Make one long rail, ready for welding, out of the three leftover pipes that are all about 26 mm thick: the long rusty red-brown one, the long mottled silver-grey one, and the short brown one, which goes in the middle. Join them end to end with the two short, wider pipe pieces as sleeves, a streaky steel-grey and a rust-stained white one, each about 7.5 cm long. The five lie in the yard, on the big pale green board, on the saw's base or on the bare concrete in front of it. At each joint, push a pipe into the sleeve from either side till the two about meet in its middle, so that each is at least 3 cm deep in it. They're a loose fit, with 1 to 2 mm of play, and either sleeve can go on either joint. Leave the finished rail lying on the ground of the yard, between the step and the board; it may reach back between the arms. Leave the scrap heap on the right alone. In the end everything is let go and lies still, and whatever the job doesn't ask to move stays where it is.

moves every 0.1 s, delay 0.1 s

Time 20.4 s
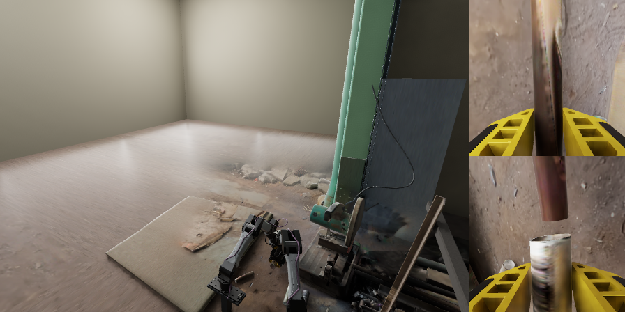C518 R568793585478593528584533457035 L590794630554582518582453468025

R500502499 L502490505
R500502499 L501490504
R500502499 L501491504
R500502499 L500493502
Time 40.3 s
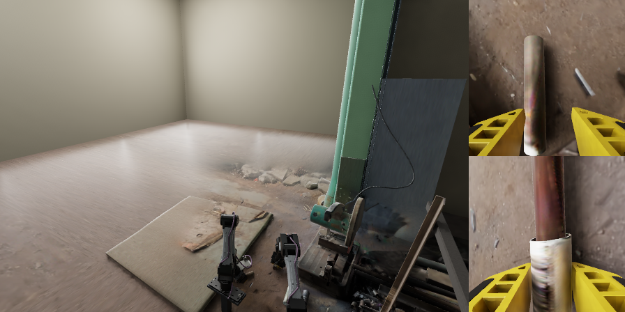C518 R575806599492588546589527464035 L519801566547581535551508414046

L502509515506500499500
L502510511504500499500
L502507511505500499500
L501505510504500499500
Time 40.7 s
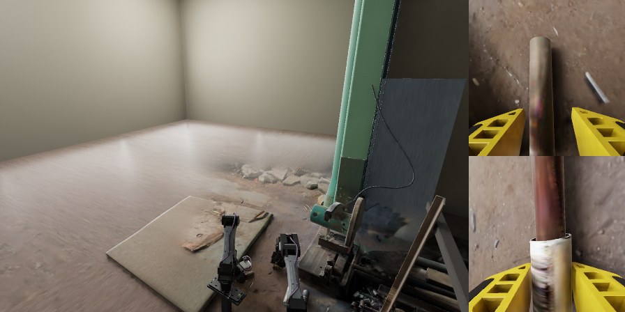C518 R575806599492588546589527464035 L520805568547580537551510415046

L501505509504500499500
L501506508
L501508506
L501506505
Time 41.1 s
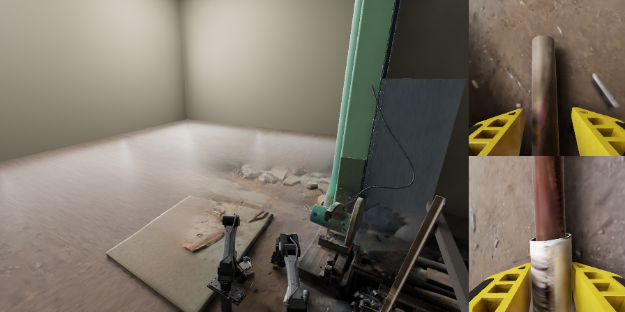C518 R575806599492588546589527464035 L520807569547580538551511415046

L500502505
L501500506
L500501503
L500501503
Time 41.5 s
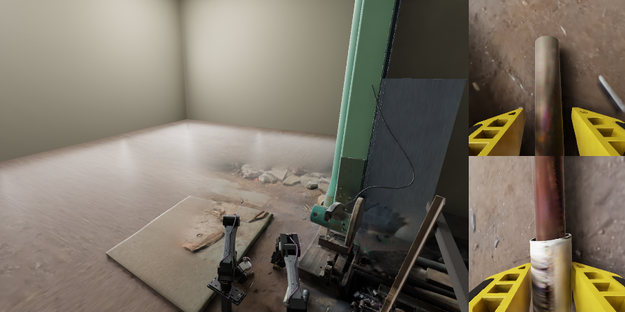C518 R575806599492588546589527464035 L520807570547579539551512415046

L500501502
L500501502
hold
hold
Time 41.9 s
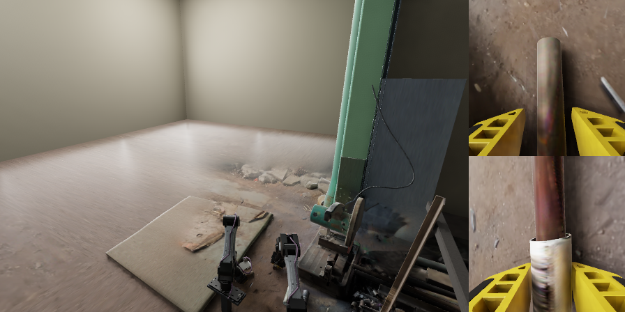C518 R575806599492588546589527464035 L520807571548578540551512415046

hold
hold
hold
L500500500500500501464
L500500500500500501464
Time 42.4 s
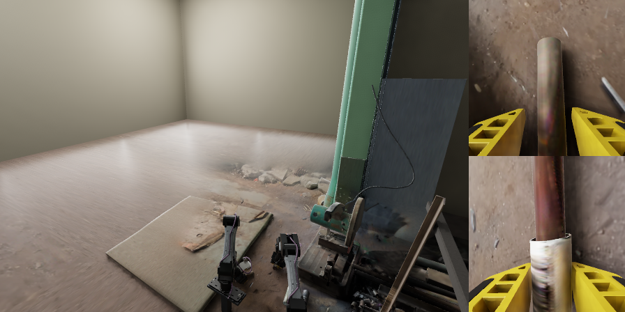C518 R575806599492588546589527464035 L520807571548578540551512415028

L500500500500500500481
L500500500500500501486
L500500500500500501486
L499500500500500501486
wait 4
R500498500500500503490 L504486499499498499490
R499496500500500506490 L509472498498497498490
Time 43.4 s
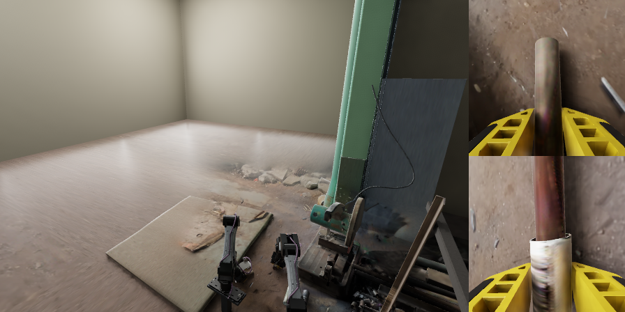C518 R575806599492588546589527464035 L520807571547579540551512415026

R500496500500500506490 L509471498499497497490
R499494500500500509490 L519478495496492491490
R498492501500500511490 L525492488490486487490
R497490502499500512490 L534495485488482483490
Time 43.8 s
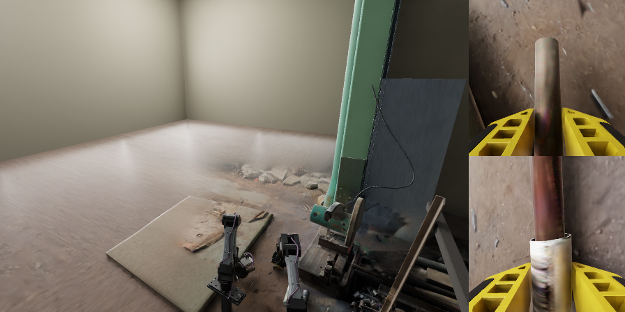C518 R576806599487588546587532463035 L524799569548578540555509417026

R496489502499500513490 L539491492490479481490
R495487504500500514490 L541487500493475479490
R494487504500500515490 L543483507496473478490
R494489504501500511490 L543481508496471477490
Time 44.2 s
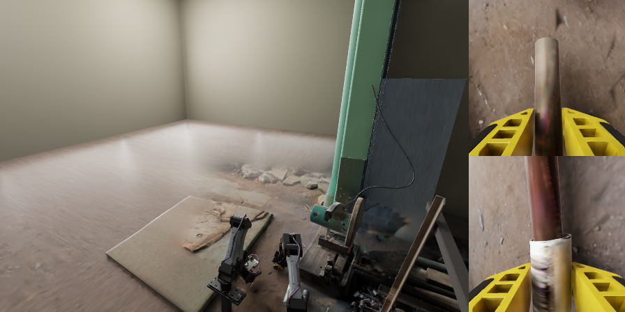C518 R576805598478587545583540462035 L536800562552577537566491426026

R495491504501500508490 L543480509496471476490
R496493504501500505490 L544479510496470475490
R496493504501500505490 L544480511496470475490
R497493504501500504490 L532482512498476479490
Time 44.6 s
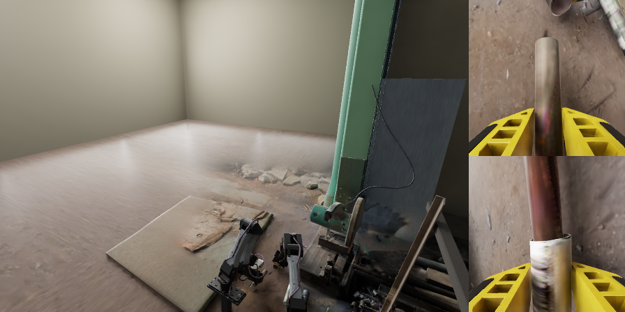C518 R576804598475586545581543461035 L549797560555572543577475441026

R497494504501500504490 L528486513498479482490
R498494504501499503490 L524490513499482485490
R498495503 L525492513500484486490
R499497503 L520493508500489489490
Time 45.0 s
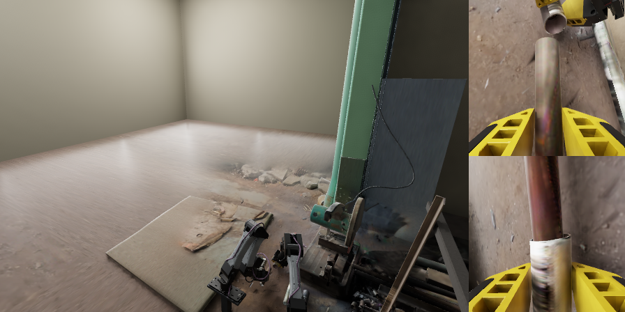C518 R575803599472585544580546461035 L556796562556567549582465454026

R500498502 L515495509501492492490
R501499502 L513496510502493493490
R501499502 L514498509502495494490
R501499502 L514499507502496495490
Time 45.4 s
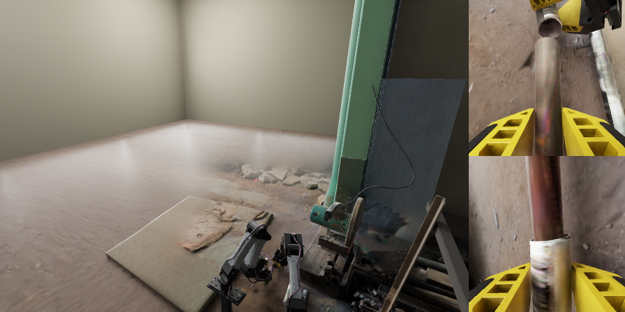C518 R575803599472585544579547461035 L560797563556565551583462459026

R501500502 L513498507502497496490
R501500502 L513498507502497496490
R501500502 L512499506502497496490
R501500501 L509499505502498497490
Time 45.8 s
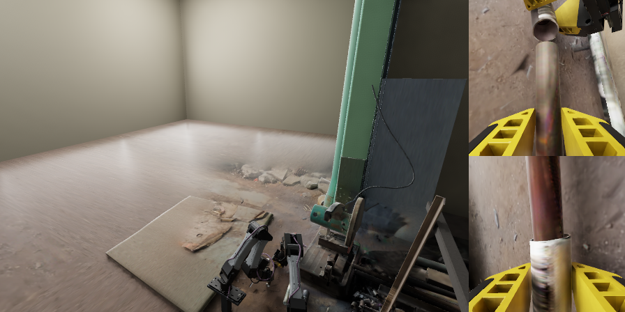C518 R575803599472585544579547461035 L563797565557564552582461459012

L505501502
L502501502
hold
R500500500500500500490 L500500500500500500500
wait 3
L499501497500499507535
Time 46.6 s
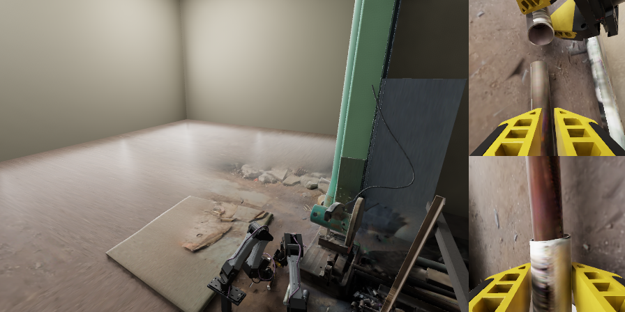C518 R575802599472585544579547461035 L564798565557564552582461459019

L497502494500498515535
L496501492500498521519
L494500493500497523500
L489512496499496520500
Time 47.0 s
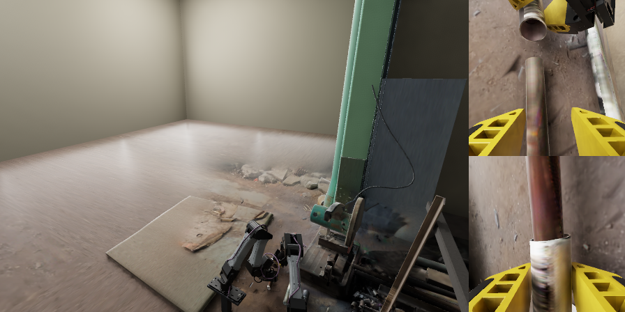C518 R575802599472585544579547461035 L567796563550569552585471457046

L484521496498495516500
L484524497498496511500
L489521498499497507500
L495515500500497503500
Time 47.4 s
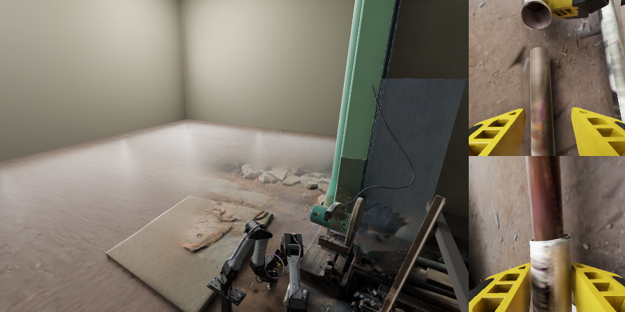C518 R575802599472585544579547461035 L563802561539577551590482459046

L500511501
L503508502
L504508502
L504505502
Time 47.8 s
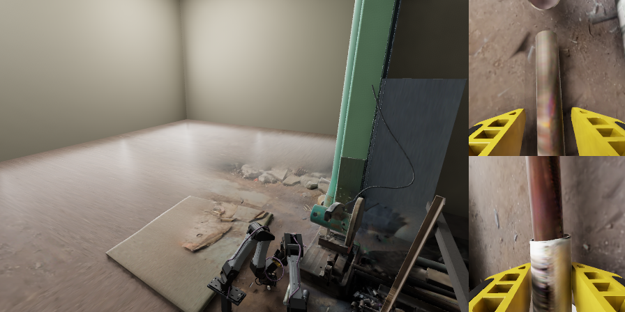C518 R575802599472585544579547461035 L563805561537578551590483460046

L504502503
L503500503
L503499503
L502500503
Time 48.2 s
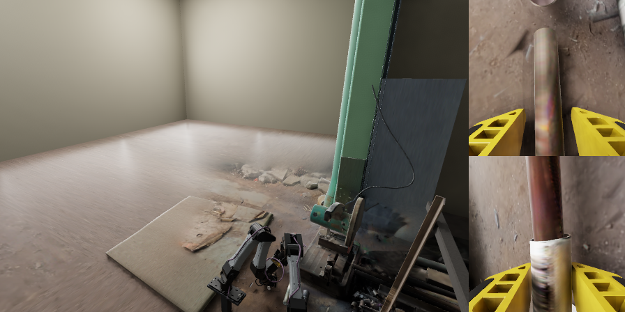C518 R575802599472585544579547461035 L564806561538577551590483460046

L501500502
hold
hold
hold
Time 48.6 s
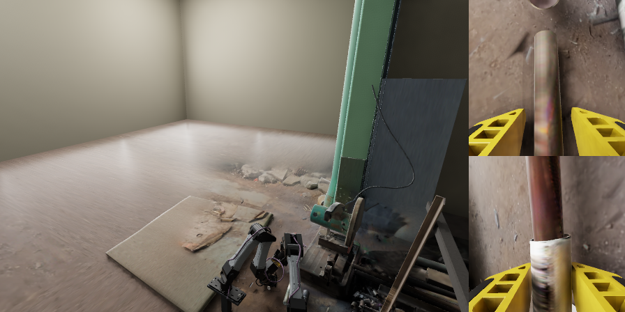C518 R575802599472585544579547461035 L564806561538576553590482461046

hold
hold
hold
L500501500500501501465
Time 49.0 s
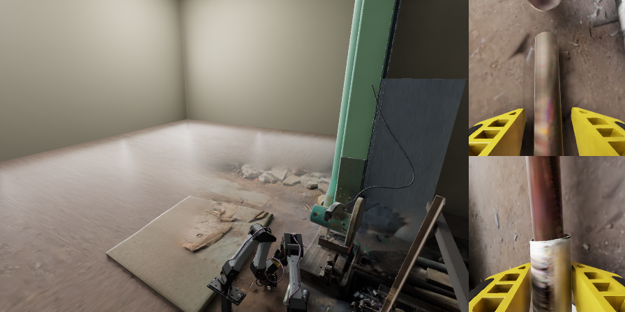C518 R575802599472585544579547461035 L564806562538576553590482461038

L500501500500501501465
L500501500500501501481
L500501500500501500486
L500501500500501500486
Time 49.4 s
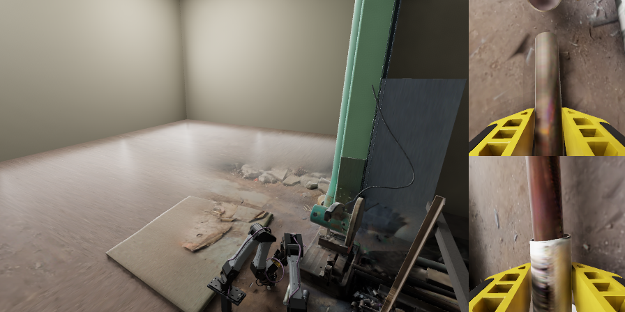C518 R575802599472585544579547461035 L564806562538576553590482461026

L500501500500501500486
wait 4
L500497500500500497490
L500494501500500492490
L500491502501500489490
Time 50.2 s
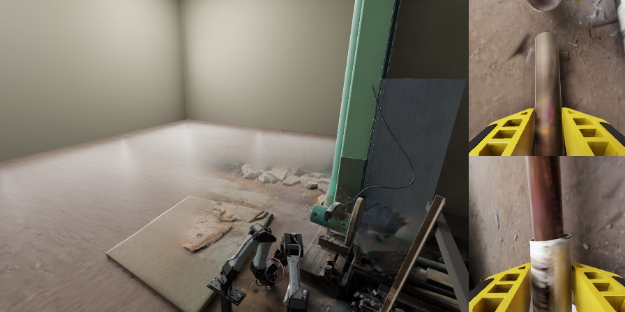C518 R575802599472585544579547461035 L564806561540575553590480461026

L501488503501501486490
L503485505502500484490
L505482506503500483490
L508479507503500482490
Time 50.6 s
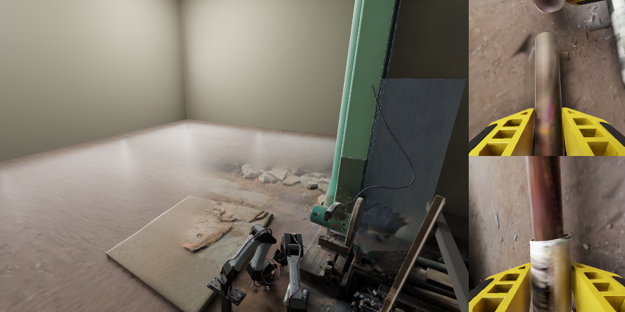C518 R575802599472585544579547461035 L562805561546571553588472461026

L509476508504500481490
L511477508504500483490
L512479507504500486490
L512481506503500489490
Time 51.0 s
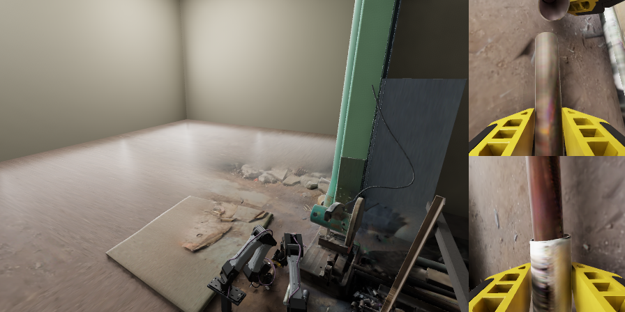C518 R575802599472585544579547461035 L562803562552566554585465461026

L510482506503500491490
L508485505502500493490
L507486505502500493490
L507487505502499494490
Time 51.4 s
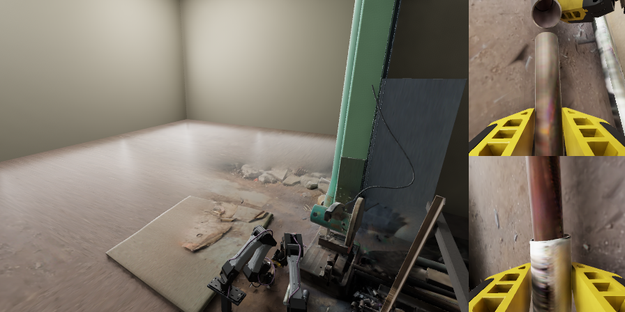C518 R575802599472585544579547461035 L563801562555563554583462460026

L506489504502499495490
L505491503501500496490
L503493502
L503495502
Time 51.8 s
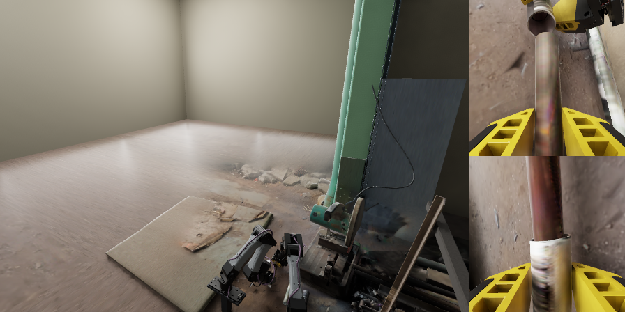C518 R575802599472585544579547461035 L564799563557561555582460459026

L502497501
hold
hold
hold
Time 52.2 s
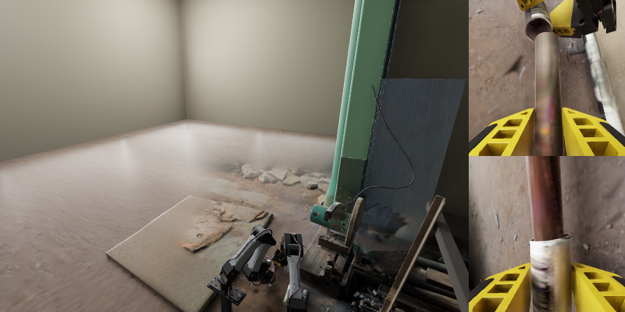C518 R575802599472585544579547461035 L564799563558560555582459459026

hold
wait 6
L499500504499500501490
L499500507498500502490
L499500507497500502490
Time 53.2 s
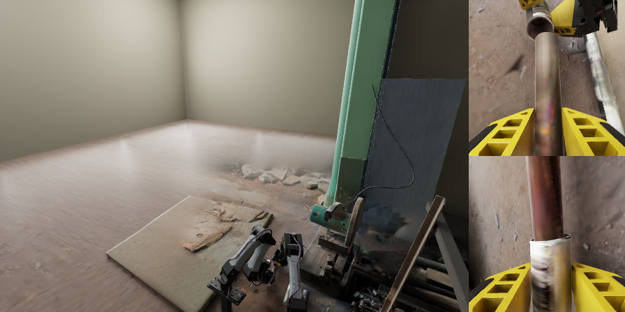C518 R575802599472585544579547461035 L564798564557561555582459461026

L501502506498501502490
L503505505499502503490
L504506505499503503490
L504505504500503503490
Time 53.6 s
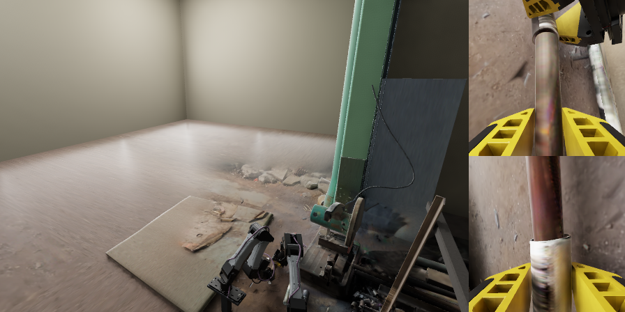C518 R575802599472585544579547461035 L564798567557562554582458462026

L503504504500502502490
L504503503501502502490
L503502502
L503502502
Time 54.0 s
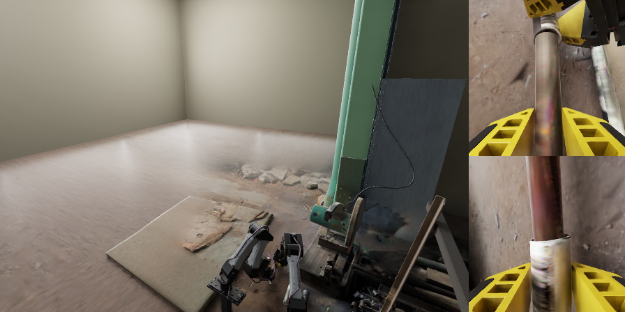C518 R575802599472585544579547461035 L564799568556562554583458462026

L502502501
L502502501
L502502501
L502502501
L502501501
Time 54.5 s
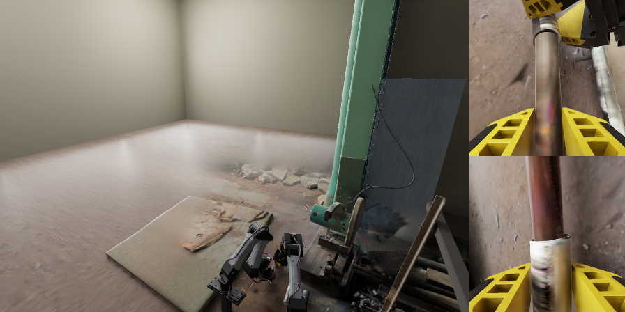C518 R575802599472585544579547461035 L565799568557562554582459461026

hold
hold
hold
hold
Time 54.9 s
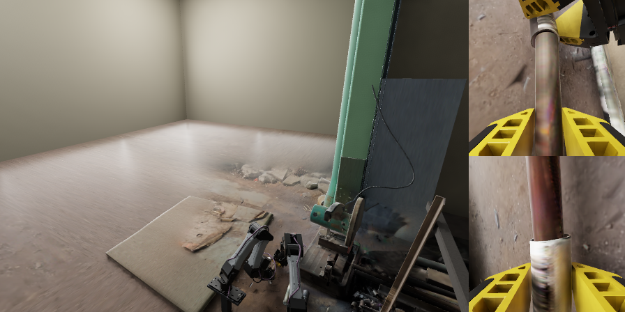C518 R575802599472585544579547461035 L565799568556563554583460460026

hold
L501503501
L502506502499501500490
L502506502
L501508501
R498501498 L500509499
